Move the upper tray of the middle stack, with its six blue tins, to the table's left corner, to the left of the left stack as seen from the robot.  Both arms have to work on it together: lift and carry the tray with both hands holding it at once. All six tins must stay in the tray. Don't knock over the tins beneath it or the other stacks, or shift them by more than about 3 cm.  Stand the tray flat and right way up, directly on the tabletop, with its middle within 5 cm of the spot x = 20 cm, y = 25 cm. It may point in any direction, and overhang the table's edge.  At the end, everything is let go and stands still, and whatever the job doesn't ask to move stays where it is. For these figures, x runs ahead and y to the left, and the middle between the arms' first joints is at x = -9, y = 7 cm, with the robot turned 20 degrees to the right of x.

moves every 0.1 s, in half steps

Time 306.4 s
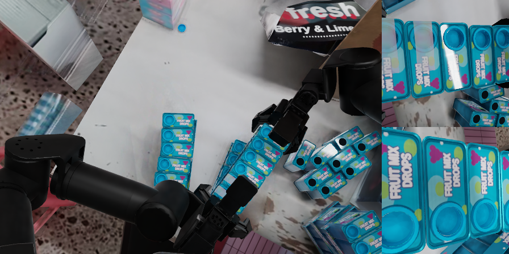C579 R553742288470586460420501560088e599639262 L526734250531590530576496435107e428676260

L491554492504490501500
L492548501508490504500
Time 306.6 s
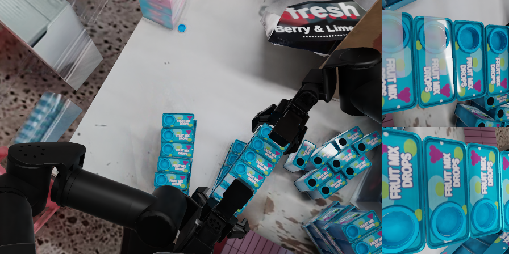C579 R553742288470586460420500560088e599639262 L525739249530589533578497437107e428678257

L495534504508492504500
L496526506507492502500
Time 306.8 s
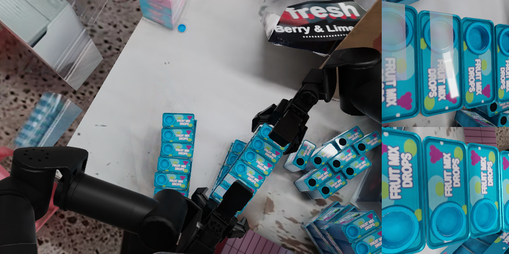C579 R553742288470586460420500560088e599639262 L525742250528589536580499439107e429680256

L497514503504496501500
L496508499
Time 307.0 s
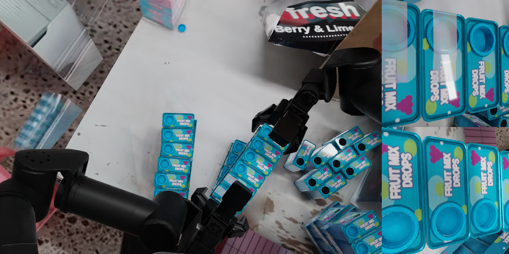C579 R553742288470586460420500560088e599639262 L525743250528588538580500440107e429680255

hold
hold
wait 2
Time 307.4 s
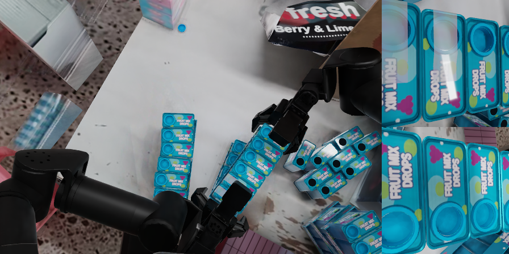C579 R553742288470586460420500560088e599639262 L525743250528588538580500440107e429680255

L498502501501500502465
L498502501500500500465
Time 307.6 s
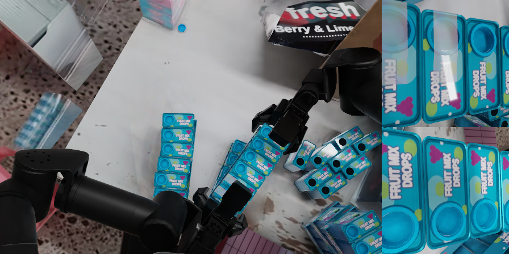C579 R553742288470586460420500560088e599639262 L525743250528588538580500440093e429680255

L500500500500500500474
L500500500500498500485
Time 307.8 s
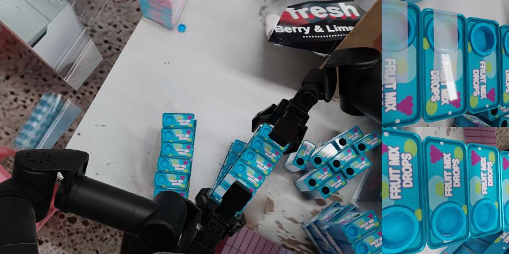C579 R553742288470586460420500560088e599639262 L525743250528588538580500440087e429680255

L500500500500498500485
L500500500500500500485
R500494500 L500492500
R503486501 L501484502
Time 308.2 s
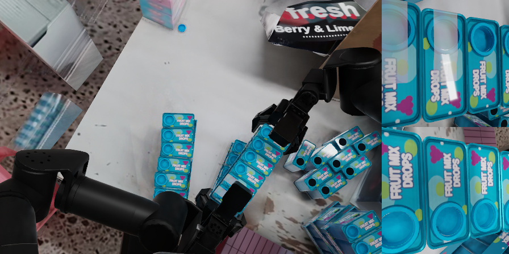C579 R553742288470586460420500560088e599638261 L525742250528588538580500440087e429680255

R505470503 L503468503
R509460503500502500490 L504458507
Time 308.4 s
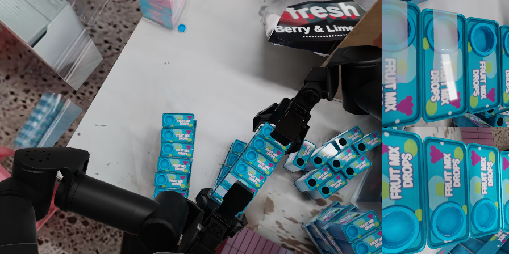C579 R553738288470586460420500560088e601636261 L525739250528588538580500440087e429679256

R515456506502506499490 L508454510500504500490
R517458507502508499490 L509456514500506500490
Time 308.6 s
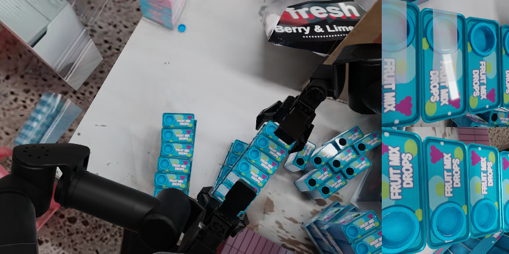C579 R555734288469586460422500562088e603632260 L526735251528589537579500439087e430678258

R515466508500506500490 L507464515
R513476506 L504474513500504500490
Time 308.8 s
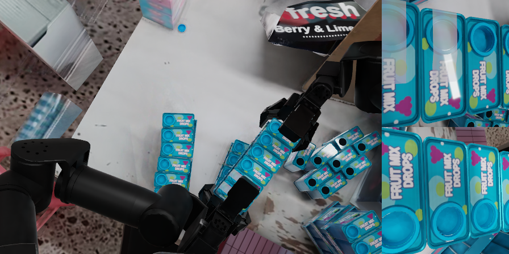C579 R556731289468586461423500563088e605630259 L526732252529589536578500437087e430677260

R508488504 L503486508
R505496503 L501492504
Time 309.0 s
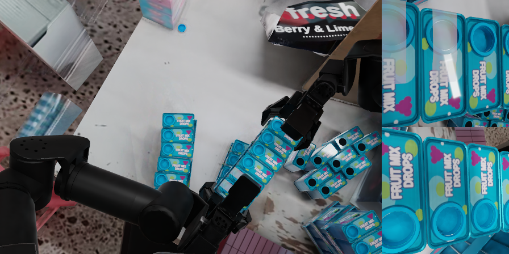C579 R556730290468586461423500564088e606629259 L526731253529589536577501437087e430676261

hold
hold
R506490500499504498490 L501486504499502498490
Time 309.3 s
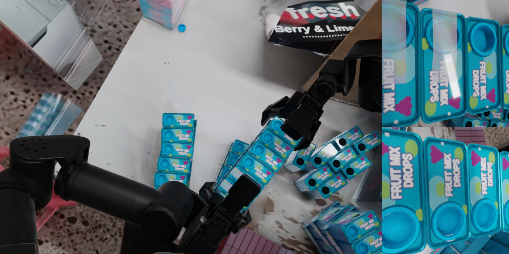C579 R556729289468586461423500564088e606629259 L526730253529589536577500436087e430676261

R509480501499506498490 L501476508499506498490
R510462505502512499490 L494460521502512499490
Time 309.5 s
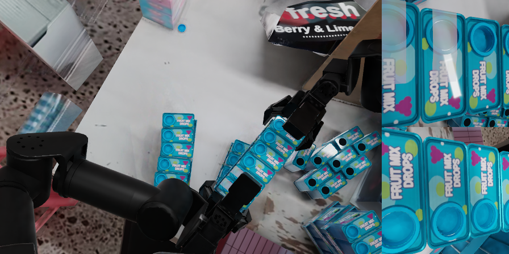C579 R557727289467586462425501566088e608627258 L526728254530589535575500434087e429674263

R509448508502518499490 L488446527502516499490
R498436507502526499490 L468432538502524499490
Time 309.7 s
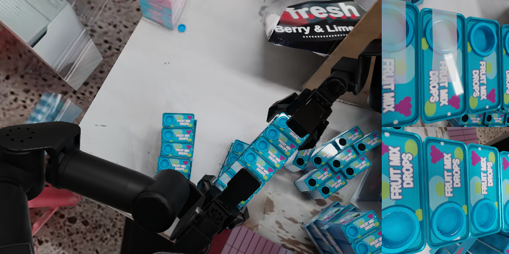C579 R558721290464586464430501572088e612622255 L524722256533589532570500429087e426669266

R487428506502532499490 L452426545502530499490
R463438504502534499490 L428436551504534499490
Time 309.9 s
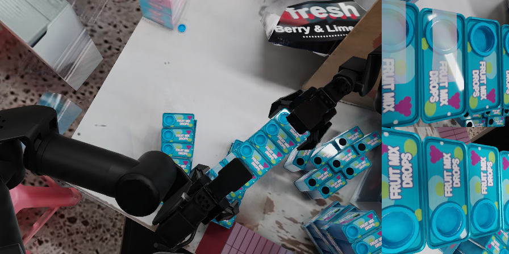C579 R556715290461586469439501579088e615617251 L518715260536589528561499421087e418660269

R447450499502536499490 L411448550504536499490
R435470494503532501490 L404466542502532499490
